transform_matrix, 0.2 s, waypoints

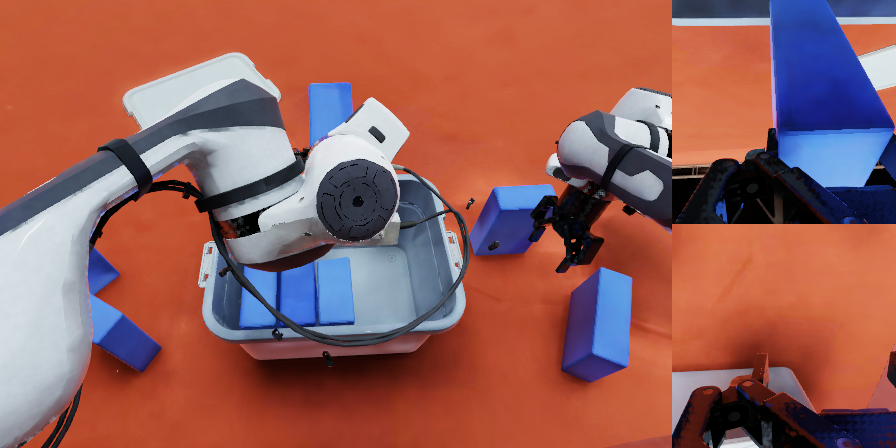R 477 -431 267, -31 17 -93, -93 -25 26, 87. L 527 6 507, 77 9 -63, -10 99 2, 71. Camera 66 -9 980, 56 1 -83, 2 -100 0
right matrix: 0.186 -0.933 -0.309 0.477 -0.953 -0.247 0.175 -0.431 -0.239 0.262 -0.935 0.267; gripper: 0.087
left matrix: -0.630 -0.100 0.770 0.527 -0.050 0.995 0.088 0.006 -0.775 0.017 -0.632 0.507; gripper: 0.071

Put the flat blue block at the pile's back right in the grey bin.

right matrix: 0.402 -0.829 -0.389 0.490 -0.844 -0.500 0.194 -0.499 -0.355 0.250 -0.901 0.246; gripper: 0.088
left matrix: -0.628 -0.100 0.772 0.527 -0.048 0.995 0.089 0.004 -0.777 0.019 -0.630 0.508; gripper: 0.030
